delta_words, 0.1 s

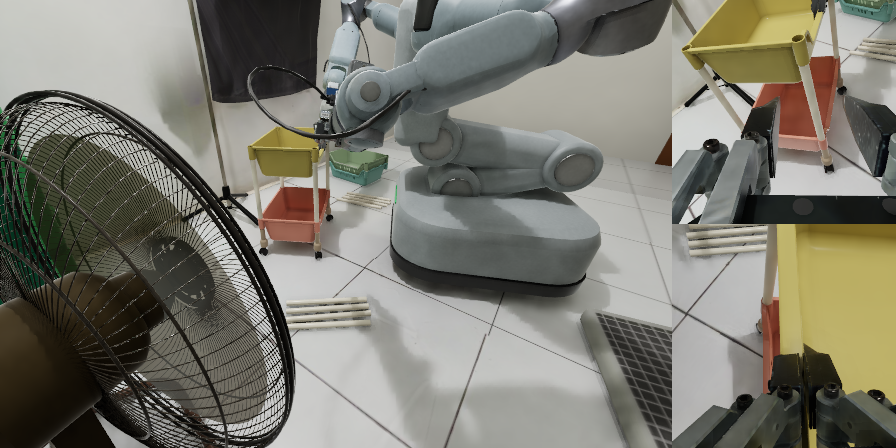R -56 305 1040, -20 76 -62, -98 -17 11, 3. L -19 179 712, -23 41 88, 96 22 15, 40. Camera 657, 0 50 87, 100 0 0

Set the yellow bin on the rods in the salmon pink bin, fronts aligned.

R down 2 tipaway 0 open 1 L right 6 down 48 tipnear 10 cw 6 tipleft 6 open 1
